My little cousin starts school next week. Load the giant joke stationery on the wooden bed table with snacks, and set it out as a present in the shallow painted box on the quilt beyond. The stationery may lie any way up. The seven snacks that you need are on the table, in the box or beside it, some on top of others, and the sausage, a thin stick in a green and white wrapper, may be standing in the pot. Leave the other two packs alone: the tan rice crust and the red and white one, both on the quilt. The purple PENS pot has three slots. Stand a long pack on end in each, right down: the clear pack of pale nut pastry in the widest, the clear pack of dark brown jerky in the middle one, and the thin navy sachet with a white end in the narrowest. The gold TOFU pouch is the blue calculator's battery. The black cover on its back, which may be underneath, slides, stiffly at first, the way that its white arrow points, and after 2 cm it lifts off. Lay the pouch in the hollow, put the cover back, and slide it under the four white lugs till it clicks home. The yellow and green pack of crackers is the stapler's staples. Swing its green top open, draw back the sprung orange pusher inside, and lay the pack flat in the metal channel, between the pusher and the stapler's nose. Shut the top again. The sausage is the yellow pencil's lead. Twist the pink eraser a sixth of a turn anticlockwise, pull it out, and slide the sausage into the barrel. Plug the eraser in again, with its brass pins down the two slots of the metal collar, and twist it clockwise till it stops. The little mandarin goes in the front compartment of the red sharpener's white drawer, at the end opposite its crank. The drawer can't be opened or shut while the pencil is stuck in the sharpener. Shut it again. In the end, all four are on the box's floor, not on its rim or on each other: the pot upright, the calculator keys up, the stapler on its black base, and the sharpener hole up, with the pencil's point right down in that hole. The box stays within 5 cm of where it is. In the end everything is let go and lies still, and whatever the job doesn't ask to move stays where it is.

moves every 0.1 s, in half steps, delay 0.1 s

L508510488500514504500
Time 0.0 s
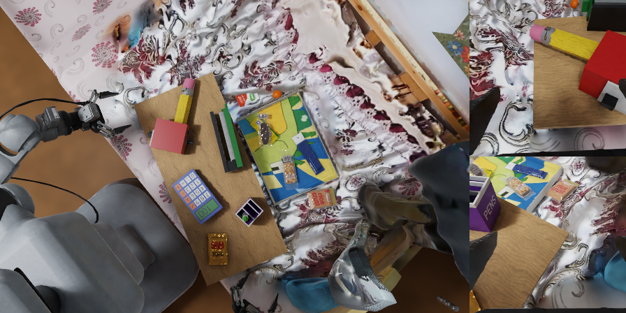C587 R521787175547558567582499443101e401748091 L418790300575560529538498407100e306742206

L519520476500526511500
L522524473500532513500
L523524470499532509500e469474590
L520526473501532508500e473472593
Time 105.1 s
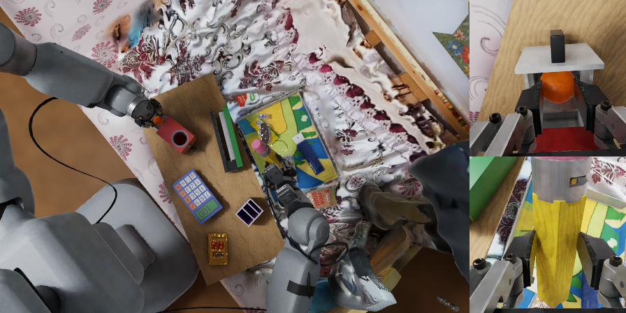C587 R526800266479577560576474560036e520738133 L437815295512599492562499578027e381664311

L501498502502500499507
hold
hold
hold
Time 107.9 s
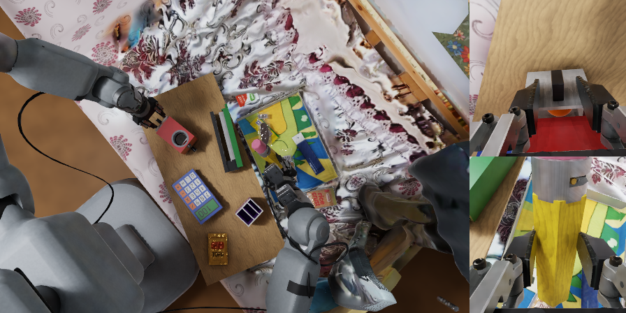C587 R526800266479577560576474560036e520738133 L439814293525595482562498578034e370667312

L508500493
L506500493
L494478502
L484456510
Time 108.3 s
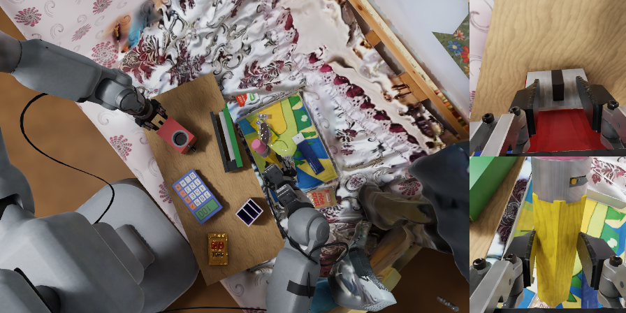C587 R526800266479577560576474560036e520738133 L440814291525595482562498578034e370667312

L477432524
L472420527
L484448521
L497482510e494482489
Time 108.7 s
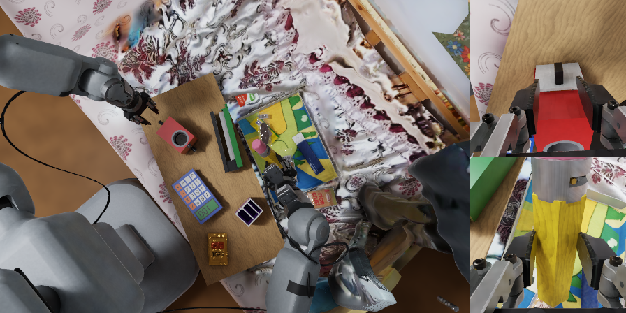C587 R526800266479577560576474560036e520738133 L435801295525595482563499578034e360660308

Le508492497
hold
hold
hold
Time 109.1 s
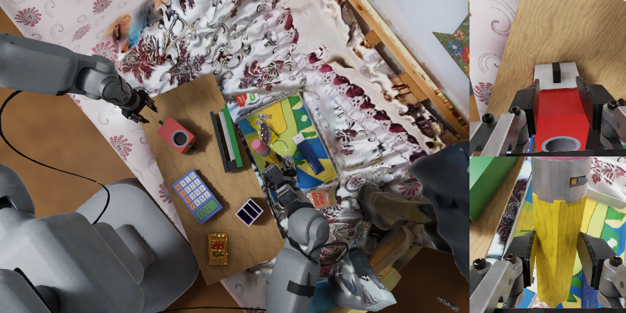C587 R526800266479577560576474560036e520738133 L435800295525595482562498578034e360659307

L514526493
L524552483
L522560479
L518554480
L513538489
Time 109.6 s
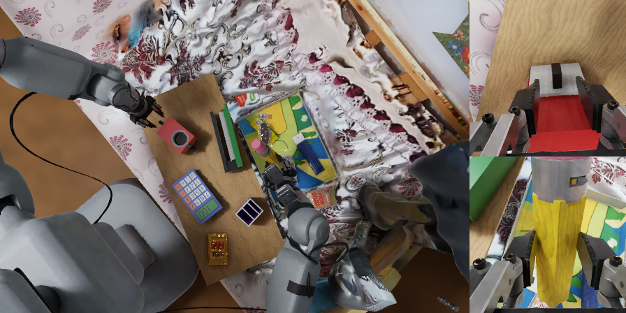C587 R526800266479577560576474560036e520738133 L439809292526595482562498578034e367663310

L508526493
L508516497
L508510497
L507508495
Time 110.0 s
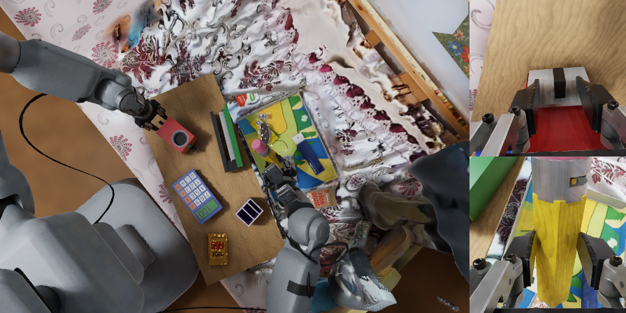C587 R526800266479577560576474560036e520738133 L441814291525595482562498578034e372667312

L508508497
L506508498
L506506498
L502502499
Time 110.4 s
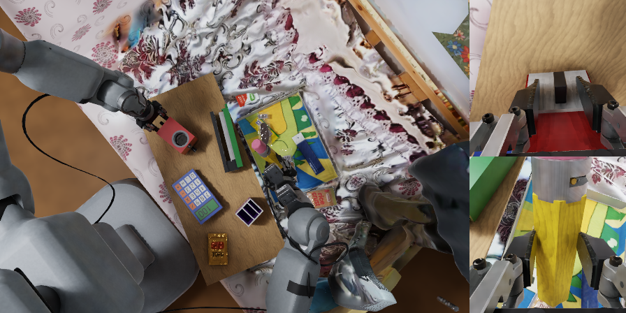C587 R526800266479577560576474560036e520738133 L441815290525595482562498578034e373668313

L501500502
L489476510
L478450521
L474426527
